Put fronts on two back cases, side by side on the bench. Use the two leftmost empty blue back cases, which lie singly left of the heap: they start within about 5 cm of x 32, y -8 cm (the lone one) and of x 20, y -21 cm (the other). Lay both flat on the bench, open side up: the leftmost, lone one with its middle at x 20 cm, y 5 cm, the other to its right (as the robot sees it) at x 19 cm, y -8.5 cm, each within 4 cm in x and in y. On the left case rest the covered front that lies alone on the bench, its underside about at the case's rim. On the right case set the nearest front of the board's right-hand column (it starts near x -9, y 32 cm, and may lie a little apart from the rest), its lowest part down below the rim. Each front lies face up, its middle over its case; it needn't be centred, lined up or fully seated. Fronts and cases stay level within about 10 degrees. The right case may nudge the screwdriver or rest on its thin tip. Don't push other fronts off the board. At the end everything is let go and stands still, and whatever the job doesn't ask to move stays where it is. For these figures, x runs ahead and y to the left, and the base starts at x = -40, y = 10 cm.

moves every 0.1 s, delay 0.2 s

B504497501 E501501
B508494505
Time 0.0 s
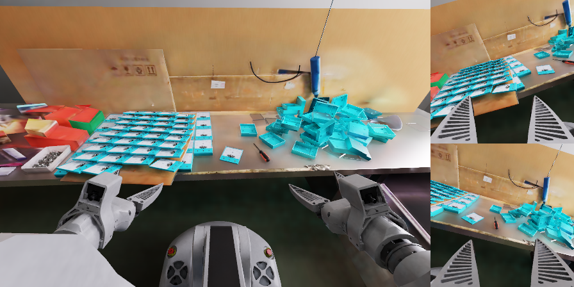C536 R569599337501538592595472511119e544560176 L444598338504537593595526485119e386535199 E500536

B512492507
B516490507
B518488509
B519488509
B519488509
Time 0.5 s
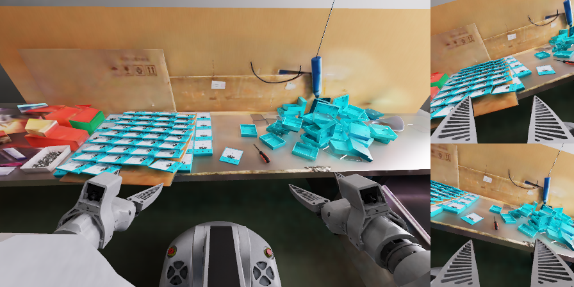C537 R567596340501538592595472511119e542557178 L441596341504537593595526485119e384532202 E500536

B519487509
B519488509
B519487509
B519488509
B519487509
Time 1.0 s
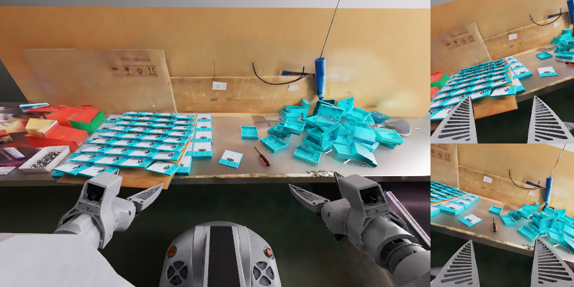C536 R572597340499538592595472513119e550558178 L447596338503537593596526487119e391533198 E500536

B519488510
B519487510
B519488510
B518487509
B518487509
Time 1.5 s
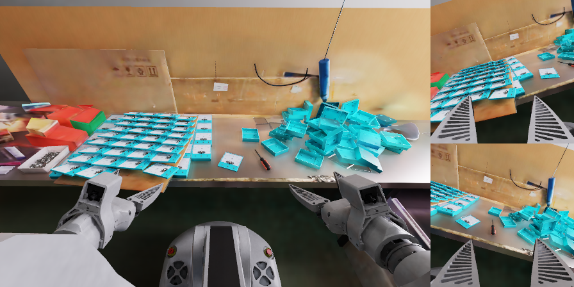C536 R572598338501538592595472511119e546559176 L446598339504537593595526485119e388534200 E500536

B518487509
B519488509
B519488509
B519488509
B519488509
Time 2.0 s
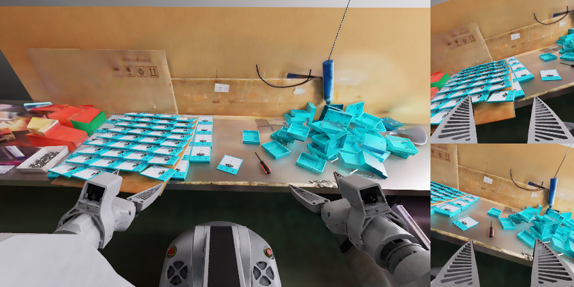C536 R573598340500538592595472512119e549559178 L447597340503537593595526486119e391534200 E500536

B519487509
B519487509
B519487510
B519487510
B519488509
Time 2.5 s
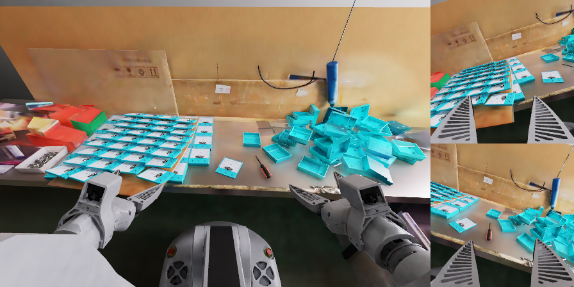C536 R573599338499538592595472512119e550560175 L448599337503537593595526486119e392535197 E500536

B519488509
B519488509
B518487509
B518487509
B518487509
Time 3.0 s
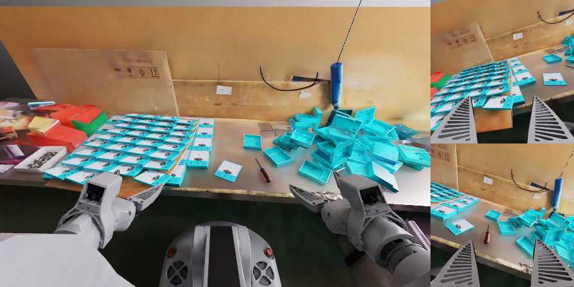C536 R574596337500538592595472511119e549557175 L448596338504537593595526485119e391532199 E500536

B519487509
B519488510
B519488510
B519488510
B519487509
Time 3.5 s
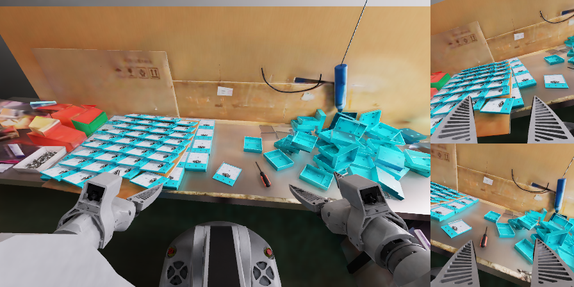C536 R574597342499538592595472513119e552558180 L448597340502537593596526487119e393533200 E500536

B519487509
B519487509
B518487509
B518487509
B518487509
